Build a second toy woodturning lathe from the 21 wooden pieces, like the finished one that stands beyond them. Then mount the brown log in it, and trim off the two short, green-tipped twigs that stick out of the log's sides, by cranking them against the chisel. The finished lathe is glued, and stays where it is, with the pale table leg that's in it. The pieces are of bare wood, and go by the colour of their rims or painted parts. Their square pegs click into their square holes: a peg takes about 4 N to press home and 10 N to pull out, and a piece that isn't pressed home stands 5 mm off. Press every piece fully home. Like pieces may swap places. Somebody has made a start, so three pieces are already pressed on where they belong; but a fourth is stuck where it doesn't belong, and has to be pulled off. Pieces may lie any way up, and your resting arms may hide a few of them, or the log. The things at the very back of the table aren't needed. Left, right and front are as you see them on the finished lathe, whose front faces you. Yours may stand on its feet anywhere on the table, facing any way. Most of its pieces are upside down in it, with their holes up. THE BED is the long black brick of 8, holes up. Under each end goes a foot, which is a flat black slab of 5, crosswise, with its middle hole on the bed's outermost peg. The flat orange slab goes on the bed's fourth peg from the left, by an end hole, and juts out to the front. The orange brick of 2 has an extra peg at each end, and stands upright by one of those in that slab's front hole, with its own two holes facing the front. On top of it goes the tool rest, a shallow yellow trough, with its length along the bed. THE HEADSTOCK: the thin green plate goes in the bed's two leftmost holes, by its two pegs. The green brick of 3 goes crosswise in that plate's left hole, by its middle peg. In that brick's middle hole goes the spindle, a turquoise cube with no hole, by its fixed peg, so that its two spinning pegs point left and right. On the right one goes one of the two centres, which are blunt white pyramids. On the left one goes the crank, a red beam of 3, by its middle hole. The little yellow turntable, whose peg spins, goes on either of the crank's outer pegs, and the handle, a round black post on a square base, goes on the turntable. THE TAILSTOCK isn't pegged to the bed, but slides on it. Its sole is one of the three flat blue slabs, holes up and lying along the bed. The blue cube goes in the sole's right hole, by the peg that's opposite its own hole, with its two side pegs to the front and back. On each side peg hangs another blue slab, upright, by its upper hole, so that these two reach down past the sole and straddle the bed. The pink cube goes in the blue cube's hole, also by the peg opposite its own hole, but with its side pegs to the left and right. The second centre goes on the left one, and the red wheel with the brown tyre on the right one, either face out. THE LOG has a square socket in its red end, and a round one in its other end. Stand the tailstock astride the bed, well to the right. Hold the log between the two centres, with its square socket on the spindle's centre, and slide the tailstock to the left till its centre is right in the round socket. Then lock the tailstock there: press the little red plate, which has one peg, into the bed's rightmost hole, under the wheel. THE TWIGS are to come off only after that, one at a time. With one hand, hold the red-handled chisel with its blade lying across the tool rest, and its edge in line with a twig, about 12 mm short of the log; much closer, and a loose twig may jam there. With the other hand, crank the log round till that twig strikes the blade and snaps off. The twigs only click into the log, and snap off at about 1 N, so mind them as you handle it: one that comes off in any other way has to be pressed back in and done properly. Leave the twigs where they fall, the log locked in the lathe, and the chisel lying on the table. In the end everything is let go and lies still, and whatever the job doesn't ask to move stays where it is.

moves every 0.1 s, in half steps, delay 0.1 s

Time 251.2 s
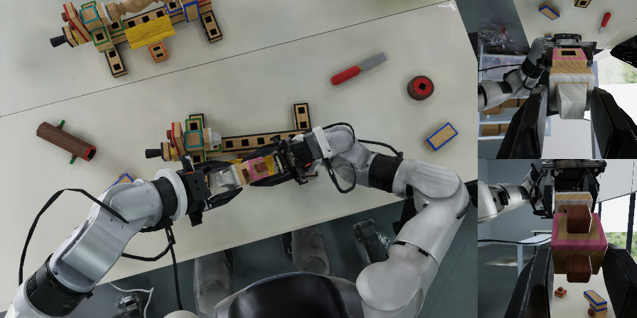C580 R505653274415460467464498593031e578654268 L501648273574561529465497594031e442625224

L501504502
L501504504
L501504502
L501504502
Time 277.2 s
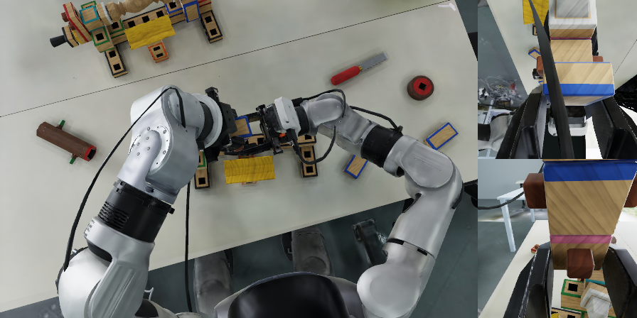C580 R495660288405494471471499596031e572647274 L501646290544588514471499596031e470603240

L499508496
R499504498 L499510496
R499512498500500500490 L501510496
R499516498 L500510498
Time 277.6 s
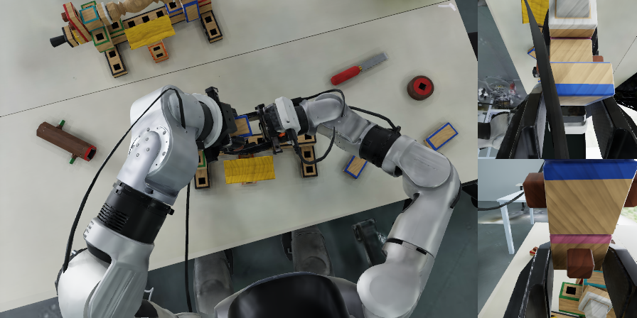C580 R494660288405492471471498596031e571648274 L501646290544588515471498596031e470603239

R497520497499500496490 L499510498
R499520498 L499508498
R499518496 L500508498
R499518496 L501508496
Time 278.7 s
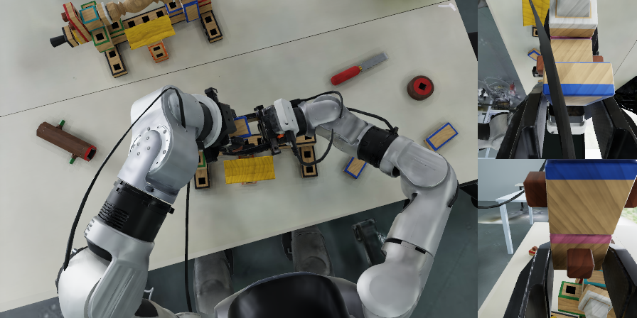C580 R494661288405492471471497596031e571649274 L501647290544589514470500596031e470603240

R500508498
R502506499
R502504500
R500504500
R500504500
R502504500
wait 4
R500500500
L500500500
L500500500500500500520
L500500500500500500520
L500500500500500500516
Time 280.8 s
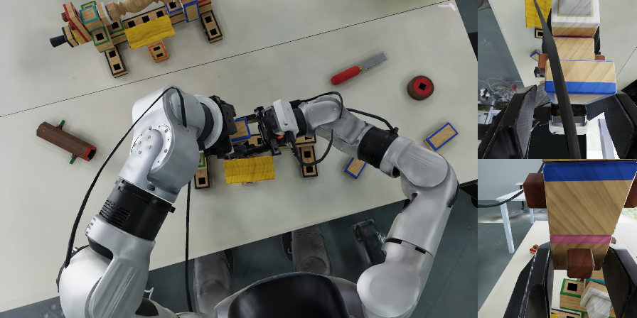C580 R494662288404493471471498596031e571649273 L501647289544589512471501596050e470603240

R525494506490502506490 L499450504500496498500
R531492509484504508490 L500436502498494493500
R531486509477504511490 L498440501493488480500
R526484504474502512490 L494450501487484470500
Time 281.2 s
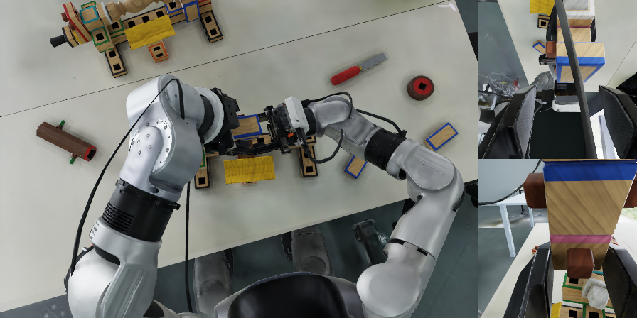C580 R499662289404490473472503596031e574649272 L502639289547588512471503596050e472602240

R522482503468502513490 L492466498482482463500
R522480501466502514490 L492474498481480460500
R518480500465502516490e521522482 L488482497481480460500
R515478499466502514490e521526480 L488484497481480460500
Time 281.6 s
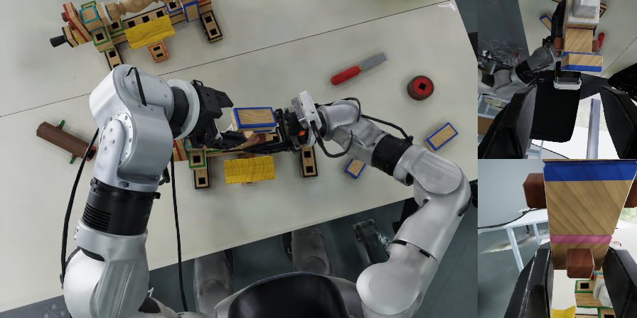C580 R503659289405479477473518595031e577650270 L501634289563577510463519591050e470604241

R512472501468502515490 L489488495481480460500
R510468500468502515490 L489490495481480460500
R510472500466502514490 L487496495480482462500
R510476500464502514490 L487500495480482462500
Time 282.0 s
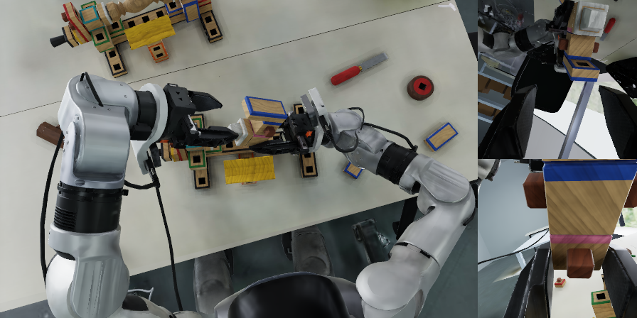C580 R505655289407467485473537589031e580654267 L497632289579560512458540581050e463607240

R510476500464500514490e515524479 L487500495482482465500
R510474500465500516490 L487502495481484467500
R508466500469500517490 L489506493483486469500
R509462498469500517490 L487508495484486472500
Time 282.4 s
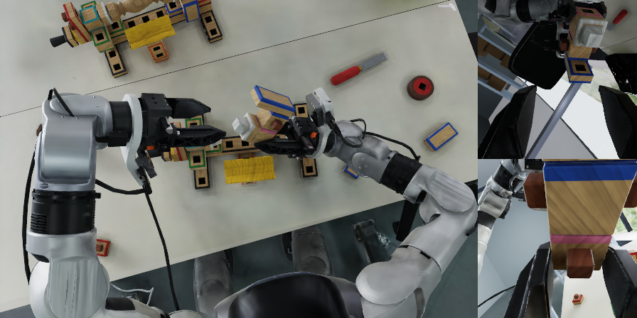C580 R507653289410458496471553579031e583658262 L493633289588544516458557571050e457610239

R509464498470502515490 L489510493486488472500
R509462496470502515490 L491512496486488474500
R504462493472504516490 L495520497486488472500
R500464490472504516490 L497526497488490474500
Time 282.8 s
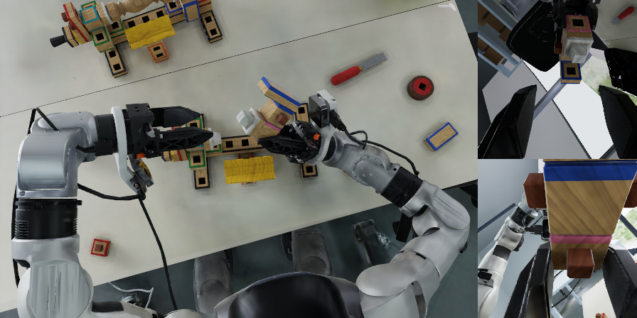C580 R508650289413452506469565569031e584665257 L490636288592534521461567563050e453614237

R498474491483502510490 L503516497492494482500
R490482489490502506490 L515504499498498491500
R484492488493502502490 L520500501
R481494483493502504490e474538481 L522500501
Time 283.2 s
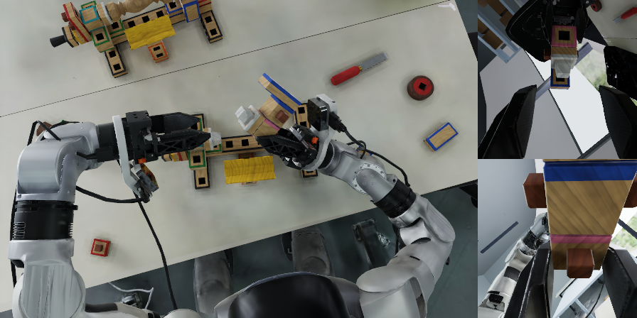C580 R506645288416448515467571563031e581674252 L490640289593528524463573558050e450616236

R483500486493500504490e470538478 L520498501
R483500486 L518498500
R485500486498500500490 L520498501e497508503
R483500484496500499490 L520498501
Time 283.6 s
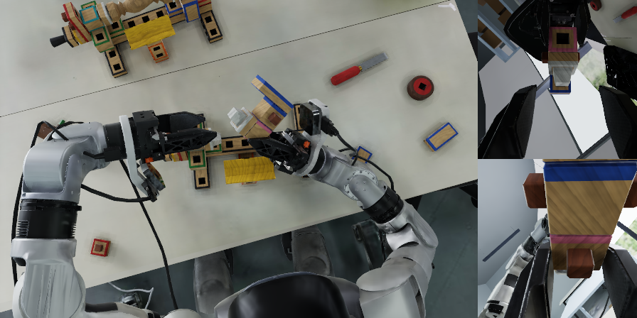C580 R503645287417447518467572561031e577678250 L492641289593528525463573558050e450617236

R485500484e478524482 L519494498501504496500
R489502487e481520485 L513494497
R495502488 L511494496
R498504491 L509494496
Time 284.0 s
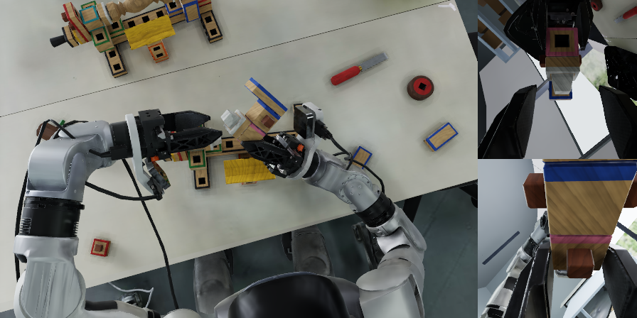C580 R501645287417447519467573560031e574681249 L494641289593527525463573558050e450617236

R498504491 L509494498
R498502489 L509494498
R498502489 L507492498
R498500491 L507494498
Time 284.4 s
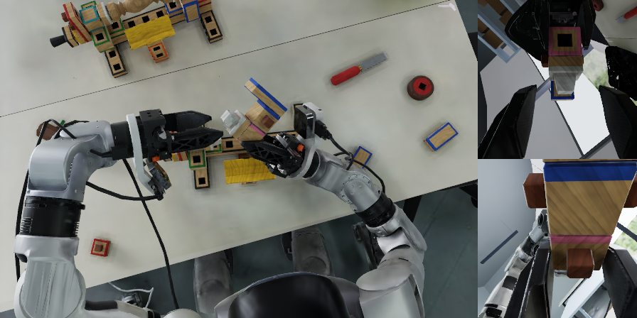C580 R501645286417448519467573560031e574681249 L494640289593526524464573558050e450617236

R499500496 L505498497
hold
hold
hold
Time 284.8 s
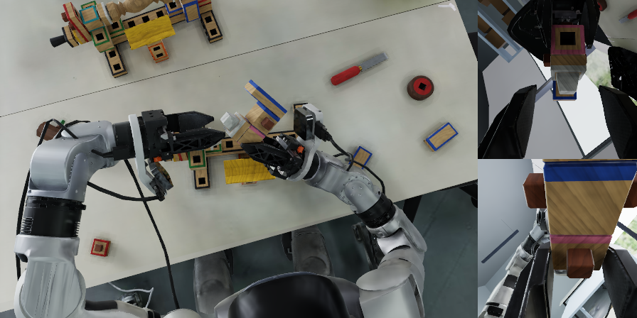C580 R501645286417448519467573560031e574681248 L495640289594526523465573559050e450618237

hold
L513502505501498496500
L525504508
L523502506
L521502505
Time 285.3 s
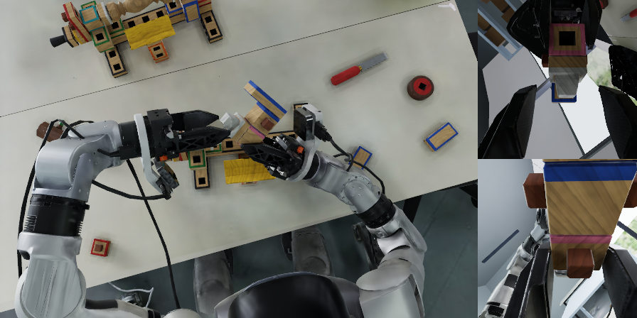C580 R501645286417448518467573560031e574681248 L498640290594524524466573559050e450618237

L519504505
L516504504
L514502503
L514502503
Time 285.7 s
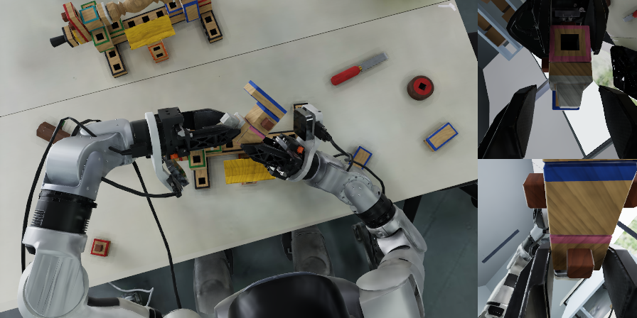C580 R501645286417448518467573560031e574681248 L500641291594524524466573559050e451618238

L516502504
L516502504
L516504504
L512502503
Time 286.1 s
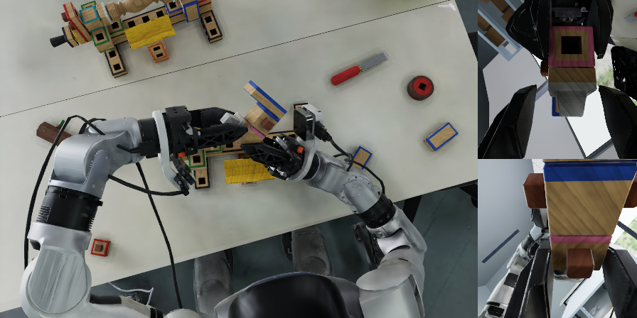C580 R501645286417448518467573560031e574681248 L503642291594524524466573559050e451618239

L510502502
L504500501502500499460
L502500500502500499460
L500500498500500500464
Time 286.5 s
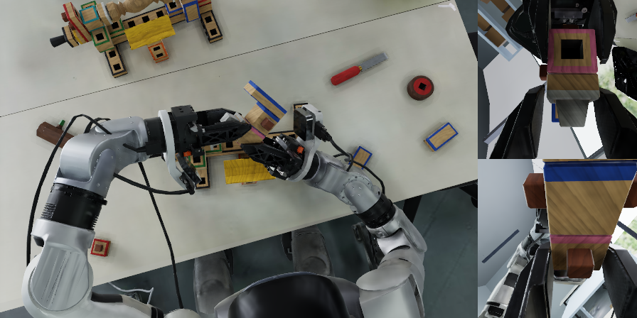C580 R501645286417448518467573560031e574681248 L504642292594524524466573559034e452618240

L500500500500500500470
L500500500500500500470
L500500500500500500470
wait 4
R500500500500500502521
R500500500500500502521
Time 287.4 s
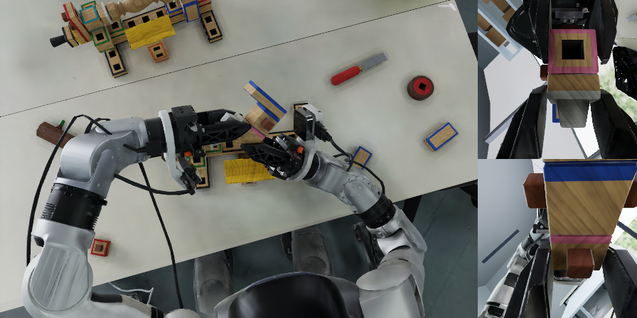C580 R501645286417447518467573560033e574681248 L504642292594524524466573559031e451618239

R500502500500502500516
hold
hold
hold
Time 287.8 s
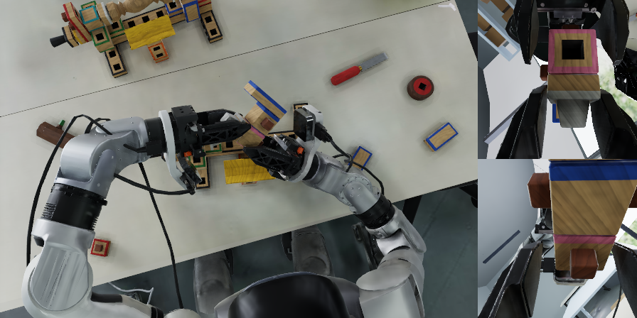C580 R501645285417447519467573560050e574681248 L504642292594524524466573559031e451618239

hold
R511508498
R522514495500498498500
R546524490
R561530488
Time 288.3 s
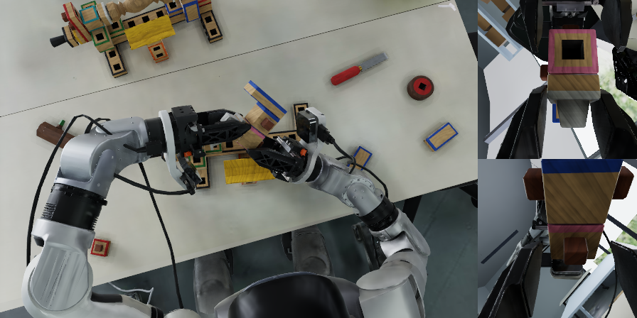C580 R504648285416448519468574559050e576681246 L504642292594524524466573559031e451618239

R545520492e515504464
R543520500505500489500e521492480
R552526506511498472500
R559540510512498458500
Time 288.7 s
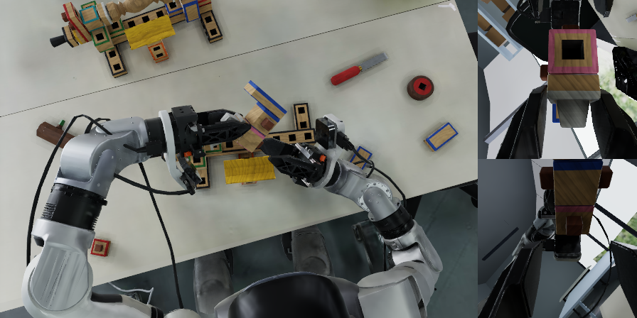C580 R514654283412455516473575561050e583678241 L504642292594524524466573559031e451618239

R559538512512496460500
R558538514512498460500e533460502
R557540518512498460500e524464502
R559540520512500460532
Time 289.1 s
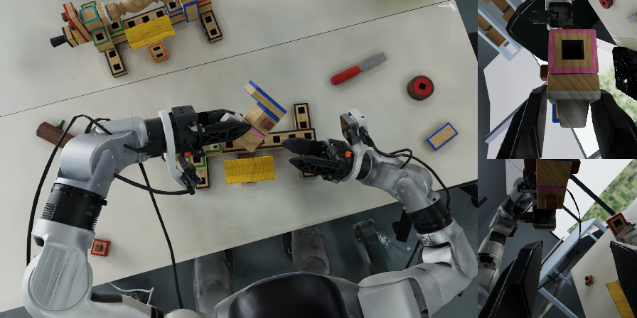C580 R523661285403478511490575566050e591668242 L504642292594524524466573559031e451618239

R563540521512500458532
R567538522512502458518
R569538523512502458500
R570536525510502457500
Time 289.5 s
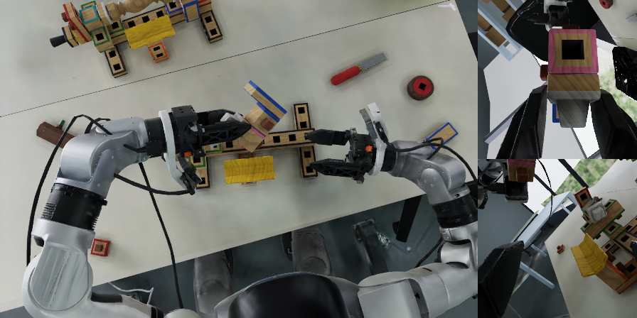C580 R533669287400504508509570571082e594661243 L504642292594524524466573559031e451618239

R574534526510502457500
R578532527510504457500
R580532525510504457500
R582530526510506457500
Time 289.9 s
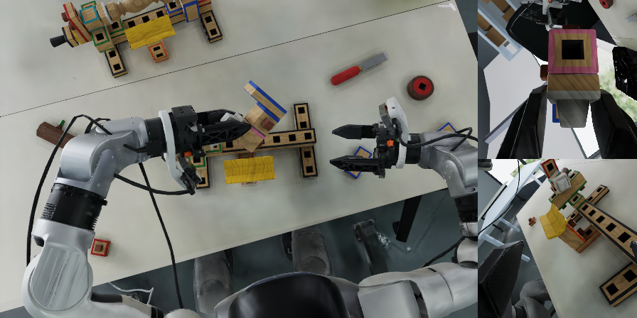C580 R546676290405530509526561575082e597653244 L504642292594524524466573559031e451618239

R584530526508506457500
R561516521507506471500
R563514521505506470500
R571514521506506466500
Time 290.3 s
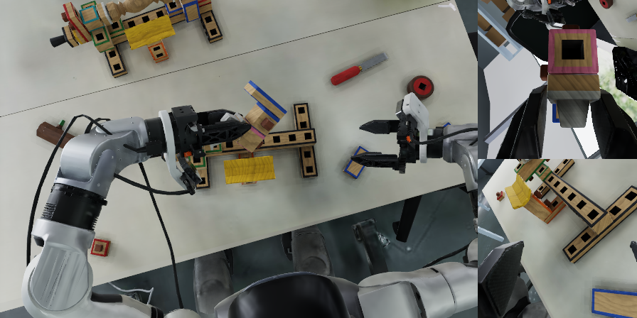C580 R556680293413548510537552577082e597648244 L504642292594524524466573559031e451618239

R565512520505508470500
R570512519505508470500
R577510521506508466500
R570508519505508470500
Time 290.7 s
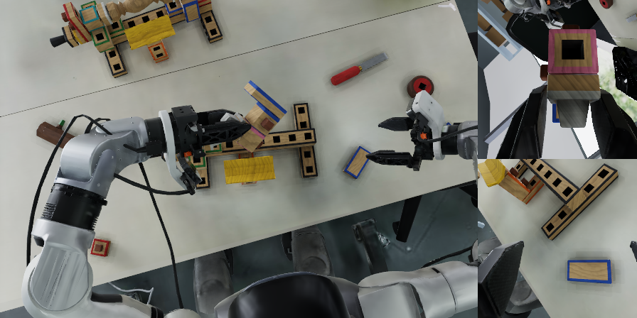C580 R567684295424564513548542577082e597645245 L504642292594524524466573559031e451618239

R572510515503510470500
R581510515502512466500
R571504513503510470500
R576506510501512469500
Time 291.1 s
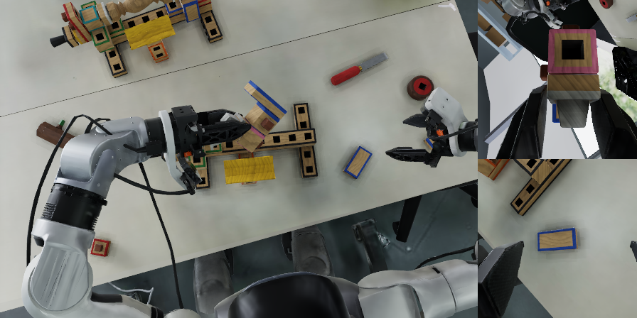C580 R577686297435574516556533576082e597643246 L504642292594524524466573559031e451618239

R584506510502514467500
R576504510503512470500e496480507
R579506507501514469500e496480507
R587508505500516467500
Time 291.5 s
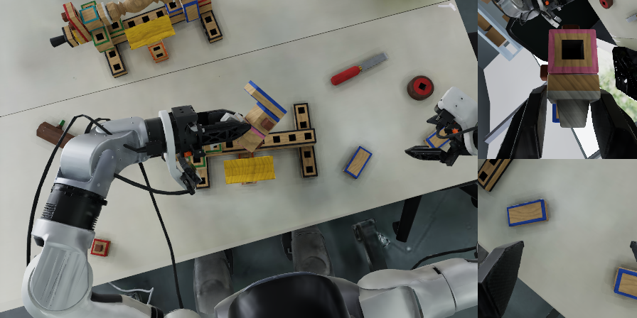C580 R590689298452586519565521573082e596641247 L504642292594524524466573559031e451618239

R575508504498516473500
R582512499497518468500
R581516497497518470500
R581514497499518471500
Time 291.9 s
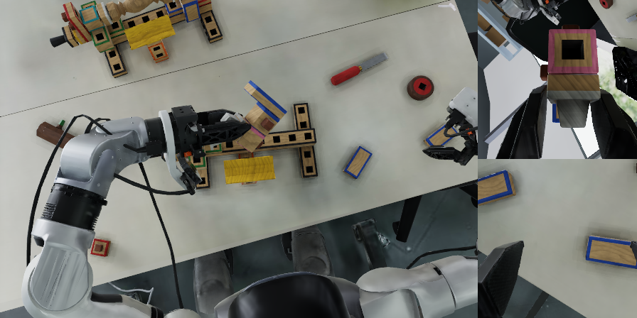C580 R601692298468592520573511568082e596641248 L504642292594524524466573559031e451618239

R556504497501514480500
R542510498501510486500
R533516500500510490500
R533518502500510490500
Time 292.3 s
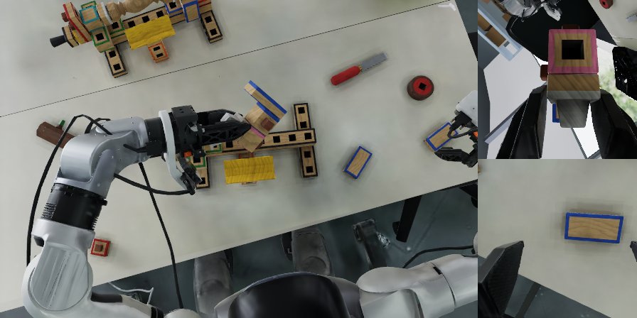C580 R606695298475595520576506565082e595643249 L504642292594524524466573559031e451618239

R531516499500510490500
R529512499500508490500
R527508500502508492500
R527506498502508492500
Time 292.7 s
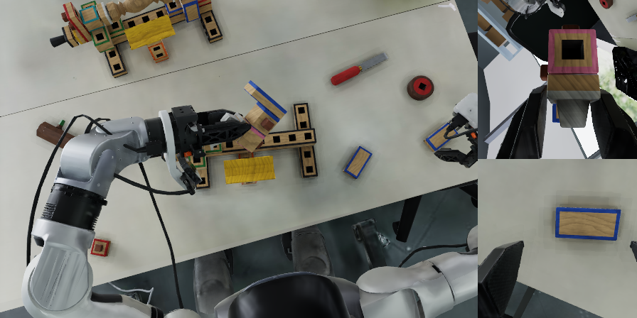C580 R609699298479596520577503563082e595645250 L504642292594524524466573559031e451618239

R525506500501508494500
R525506500501506494500
R523504497499506494500
R521496497501506494500
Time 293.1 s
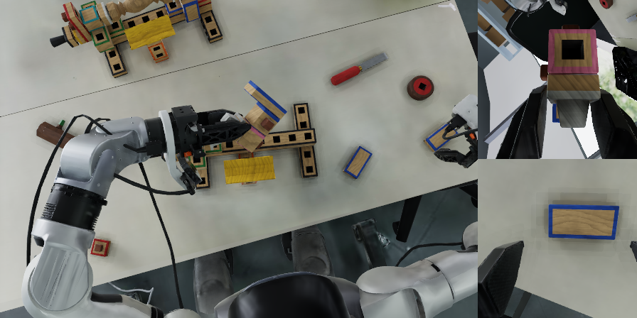C580 R610702298481596520578502562082e595647251 L504642292594524524466573559031e451618239

R517494498501506496500
R515492499501506496500
R515490499501506496500
R515492497501506496500
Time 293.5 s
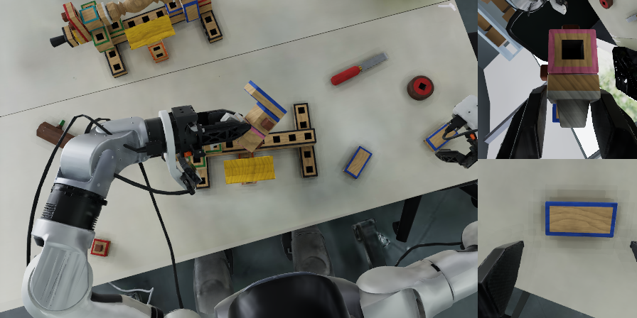C580 R611702298483596520579501562082e595647251 L504642292594524524466573559031e451618239

R513494499
R508496500
R504496501
R502496500
